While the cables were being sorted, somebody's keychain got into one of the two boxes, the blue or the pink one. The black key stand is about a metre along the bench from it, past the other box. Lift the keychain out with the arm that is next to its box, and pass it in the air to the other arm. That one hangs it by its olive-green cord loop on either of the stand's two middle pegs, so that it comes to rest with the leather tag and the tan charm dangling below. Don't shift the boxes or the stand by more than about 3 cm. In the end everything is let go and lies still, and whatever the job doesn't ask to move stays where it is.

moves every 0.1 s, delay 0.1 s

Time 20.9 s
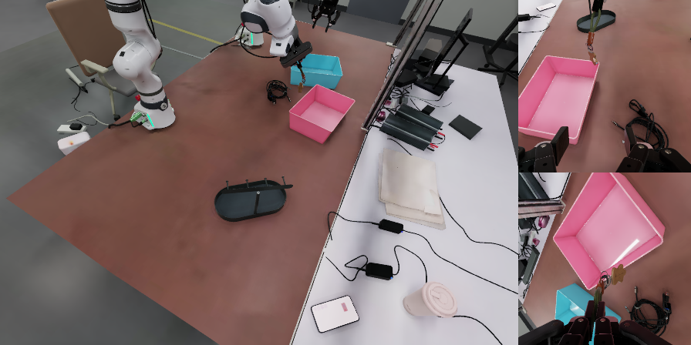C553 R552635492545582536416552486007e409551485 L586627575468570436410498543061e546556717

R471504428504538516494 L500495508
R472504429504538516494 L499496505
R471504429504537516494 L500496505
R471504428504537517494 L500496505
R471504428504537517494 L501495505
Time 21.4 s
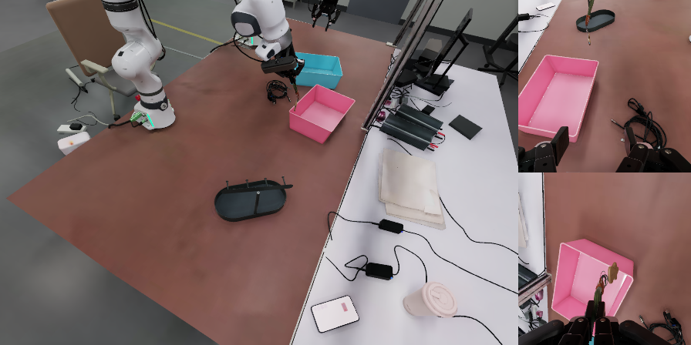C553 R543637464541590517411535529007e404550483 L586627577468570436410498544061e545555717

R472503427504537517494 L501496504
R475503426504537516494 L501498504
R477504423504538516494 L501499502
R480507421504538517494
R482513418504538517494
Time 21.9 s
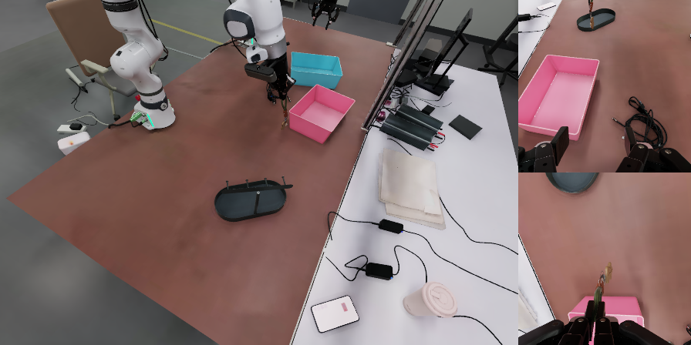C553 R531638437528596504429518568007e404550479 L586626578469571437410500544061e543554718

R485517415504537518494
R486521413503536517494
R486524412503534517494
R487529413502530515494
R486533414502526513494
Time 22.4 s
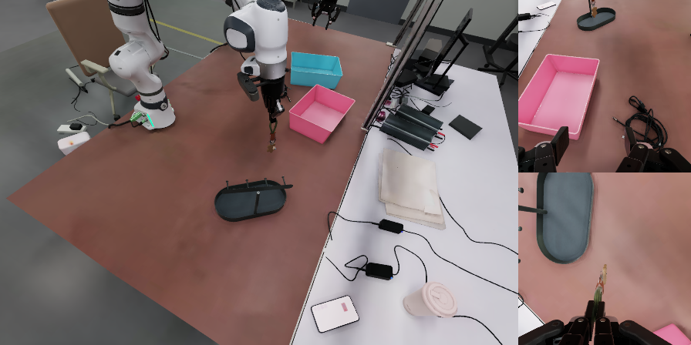C553 R521643408510599500463504593007e413554472 L586626578470571437410500544061e542554718

R488539421501518510494
R489544429501512507494
R492542442501507505494
R495538452501503503494
R500528464
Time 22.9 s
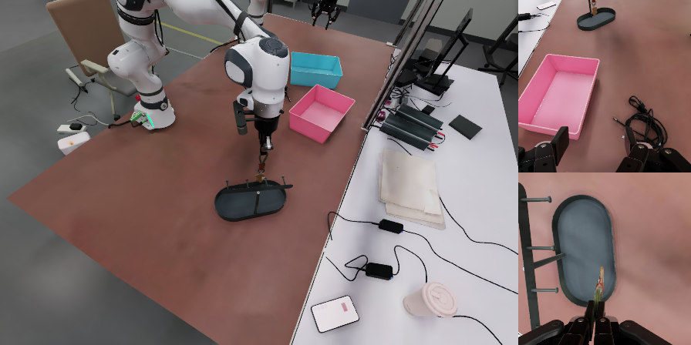C553 R513656382500600499482501598007e424563461 L586626578470571437410500544061e542554718

R503521474
R505512484
R507507491
R507504494
R507503495
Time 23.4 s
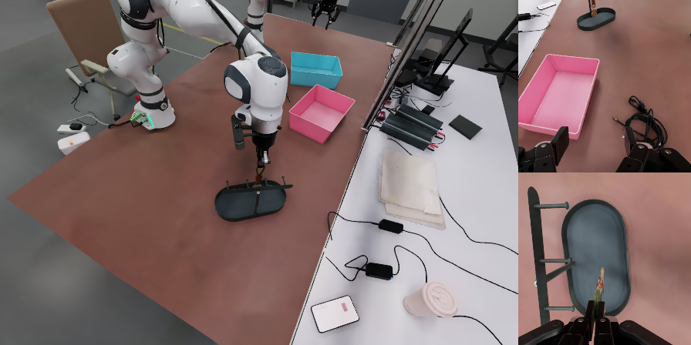C553 R512662374499600498482502598007e427567457 L586626578470571437410500544061e542554718

R506504496
R503504497
R501503499
hold
R499499502
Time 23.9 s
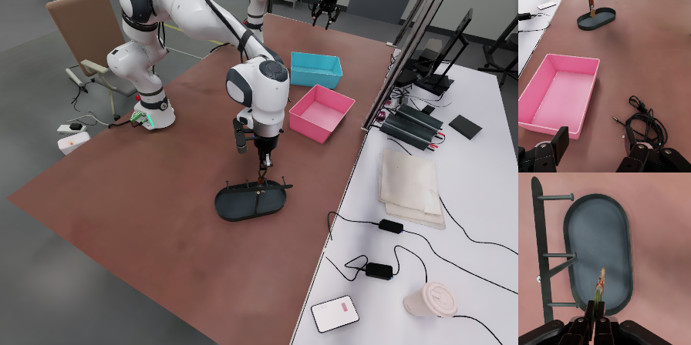C553 R513663373500600499481501598007e429569456 L586626578470571437410500543061e542554718

R499498502 L499499498
R498498502 L499499498
R498499502 L499499498
R498499501 L499499498
R498499501
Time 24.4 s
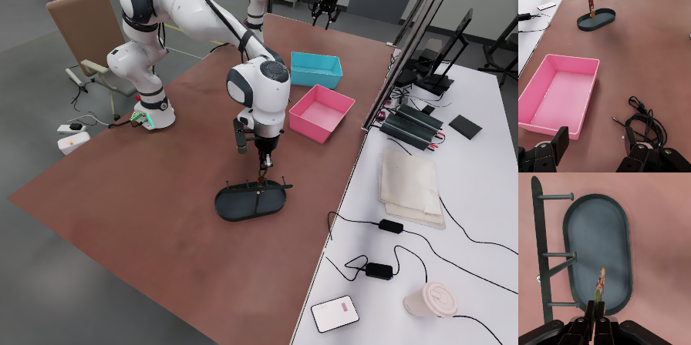C553 R514663373500600500481500598007e429569455 L586626578469571437410500543061e543554718

R498499502
R498499502
R499499502
R499499502
R499499502
R499499502
R499499502
R499499502
R499499502
R499499502
R499499502
R499500502
hold
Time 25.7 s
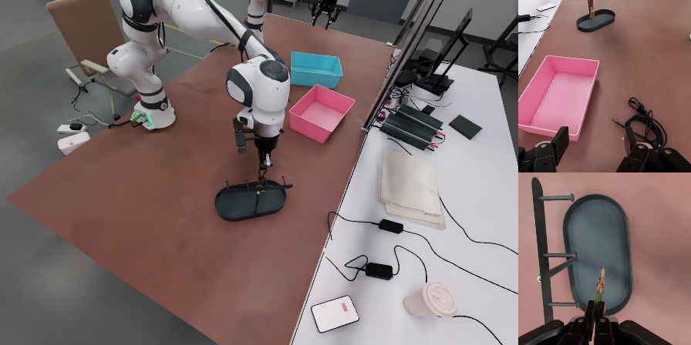C553 R513663373500600500481500598007e429569455 L586626578469571436410500544061e543554718

hold
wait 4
R505508494
R509514489500501500494
R509515488
R510515481
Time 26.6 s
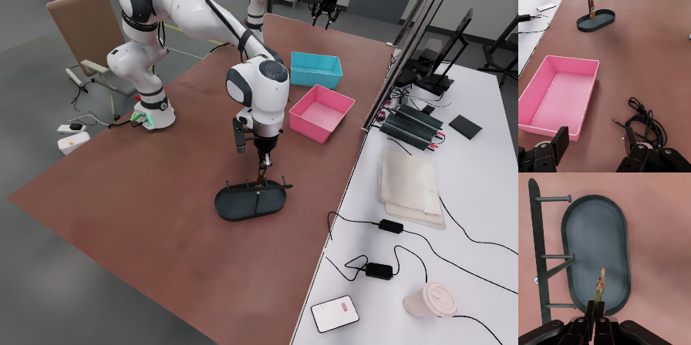C553 R513663374499600501482499598007e429569455 L586626578469571436410500544061e543554718

R512513474
R512510473
R512508472
R510508474
R509507476
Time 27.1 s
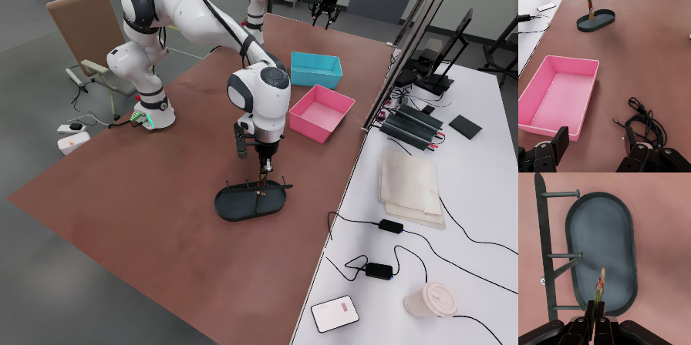C553 R514665370500600500483500598007e431571453 L586626578469571436410500544061e543554718

R508506479
R508507480
R508508480
R508509479
R507509481
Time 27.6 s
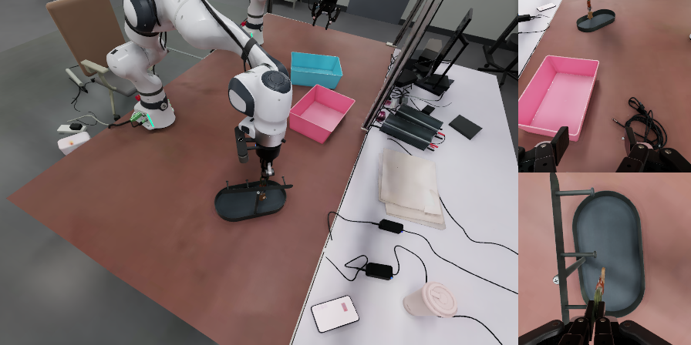C553 R515666366500600500483500599007e432574451 L586626578469571436410500544061e543554718

R507509484
R506508487
R506507489
R506505489
R507501490
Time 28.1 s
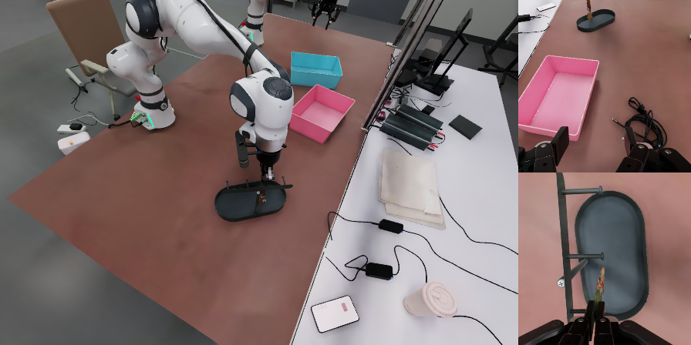C553 R515668364499600501483499598007e434577449 L586626578469571436410500544061e543554718

R507497493
R505497496
R503497500
R501497501
R499497502
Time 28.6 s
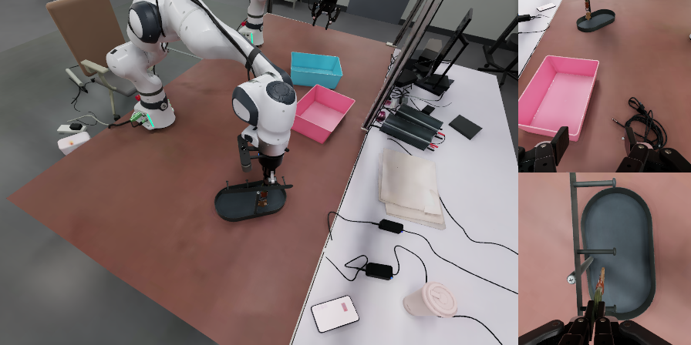C553 R517669361499600500482500598007e435580447 L586626578469571436410500544061e543554718

R499497502
R498497502
R498497502
R498497502
R498497502
R498498502
R498498502
R498498502
R498499502
R498500502
R498501502
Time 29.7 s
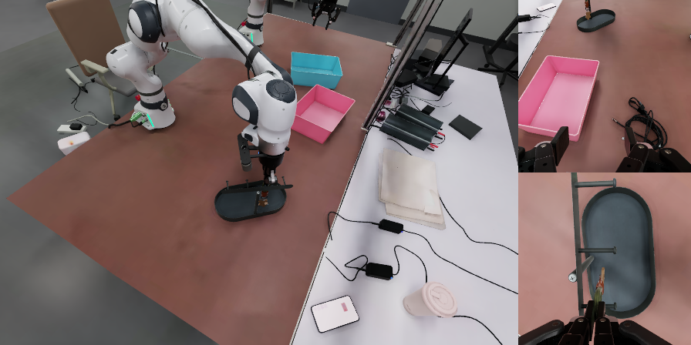C553 R517668361500600500482500598007e435579447 L586626577469571436410500544061e543554718

R498501502
R499501502
hold
hold
hold
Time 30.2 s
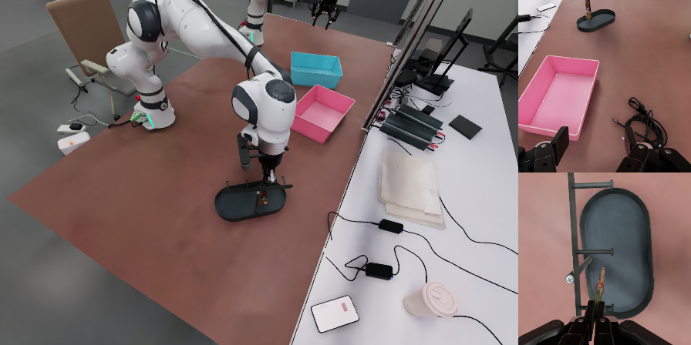C553 R517668362499600501482499598007e435579448 L586626577469571436410500544061e543554718

hold
hold
R500501499499500499514
R500501499499500499510
R501500499499500499510
hold
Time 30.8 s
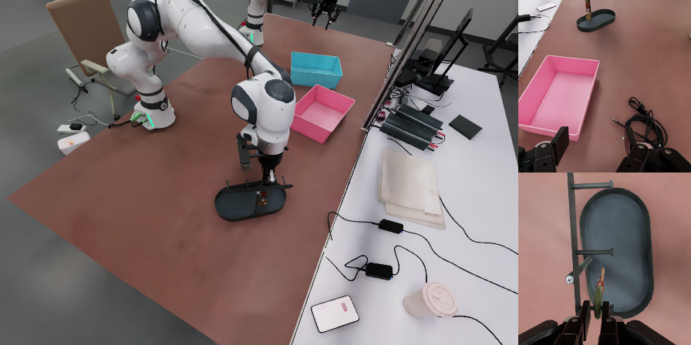C553 R517668362500600500482500598017e435579448 L586626578469571436410500544061e543554718

hold
hold
hold
hold
hold
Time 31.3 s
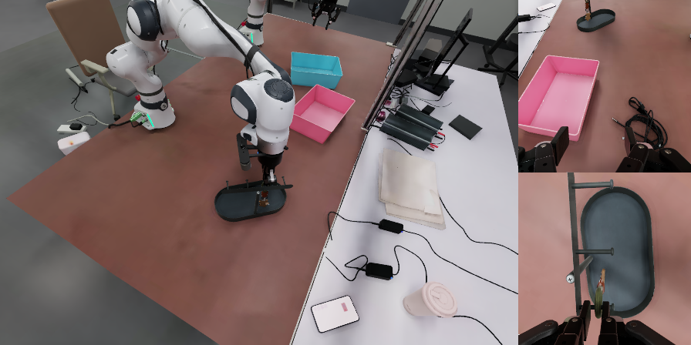C553 R517668362500600500482500598016e434578448 L586626578469571436410500544061e543554718

hold
R500481501
R500461501
R498444508500500501521
R496434515501500501521
R495433522500500502540
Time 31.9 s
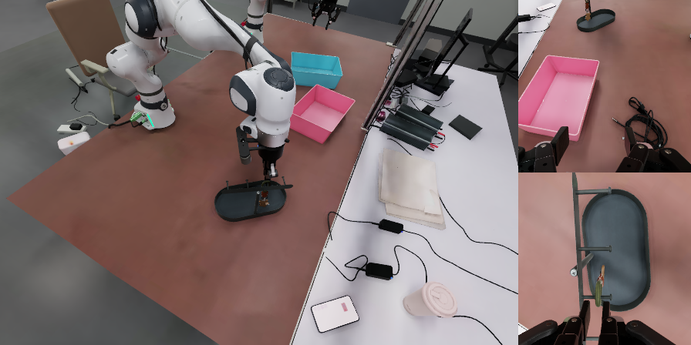C553 R517659363502600500482500598024e433576449 L586626578469571436410500544061e543554718

R493437527500501502531
R494458520499502503524
R494478510499502504513
R493495501498503504500
R492505496498503505500
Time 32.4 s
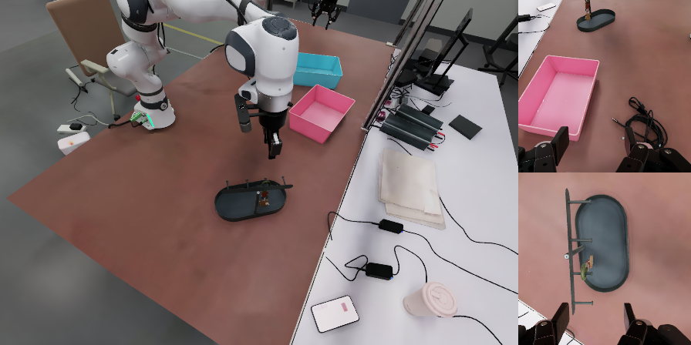C553 R517639371504600502480499598061e428569454 L586626578469571436410500544061e543554718

R493507495498503505500
R494504495498503505500
R496502495498502504500
R499501496498502503500
R501501496
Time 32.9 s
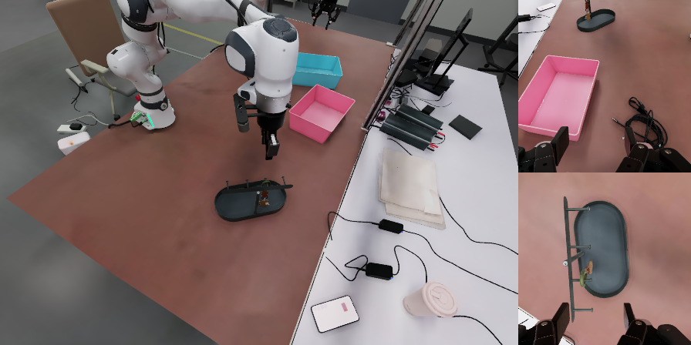C553 R515640371501600501482499598061e428569455 L586626578469571436410500544061e543554718

R502501497
R502501497
R502500497
R502499497
R501499498
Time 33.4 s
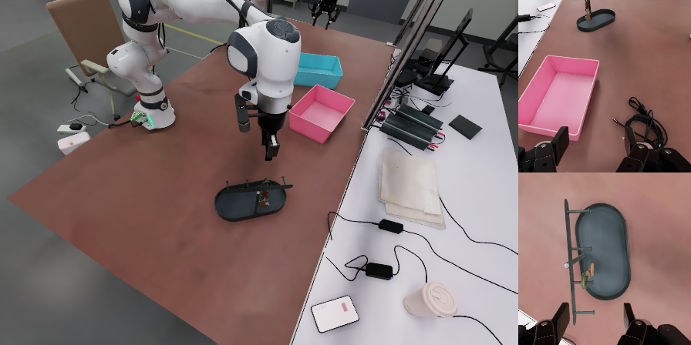C553 R515641371499600500483500599061e429569455 L586626578469571436410500544061e543554718

hold
hold
hold
hold
hold
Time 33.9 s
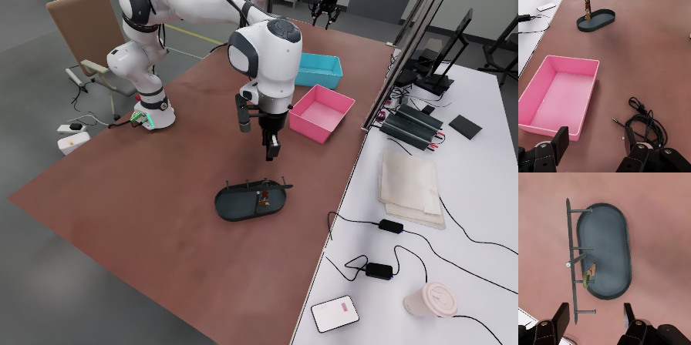C553 R515640370499600500483500599061e429570454 L586626578469571436410500544061e543554718

hold
hold
hold
hold
hold
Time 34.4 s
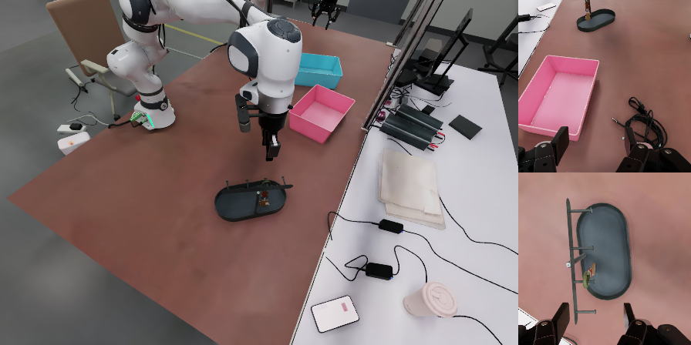C553 R515640370499600500483500599061e429570454 L586626578469571436410500544061e543554718

hold
hold
hold
hold
hold
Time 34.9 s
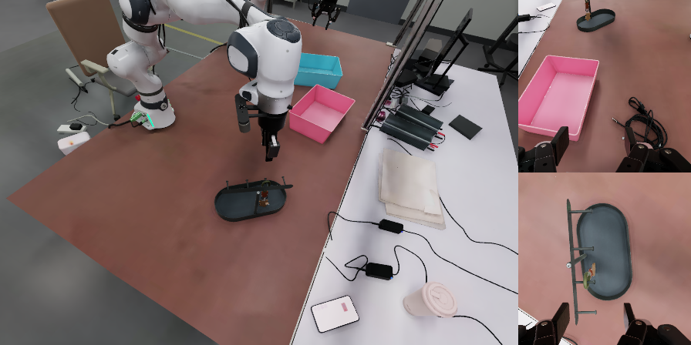C553 R515640370499600500483500599061e429570454 L586626578469571436410500544061e543554718

done
